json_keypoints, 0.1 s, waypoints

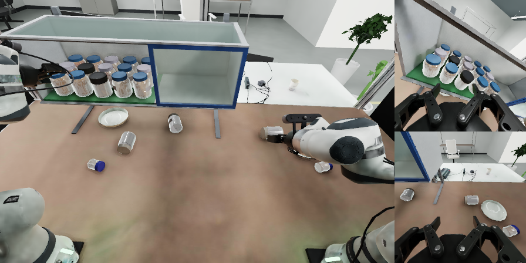R 405 -329 260, 75 -1 -66, 3 -100 4, 88. L 549 608 427, 87 -16 -47, 9 -88 47, 87. Camera -144 34 822, 71 -1 -71, 2 -100 3
{"right": {"points": [314.8, -328.6, 339.6, 403.3, -275.5, 258.0, 406.0, -383.2, 262.1]}, "left": {"points": [444.9, 627.1, 482.9, 554.1, 560.8, 452.0, 544.5, 655.2, 401.8]}}

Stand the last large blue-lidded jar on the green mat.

{"right": {"points": [314.0, -327.6, 338.7, 403.5, -275.5, 257.5, 405.8, -383.1, 262.5]}, "left": {"points": [435.6, 620.2, 486.2, 536.8, 551.3, 438.1, 544.7, 657.8, 423.1]}}
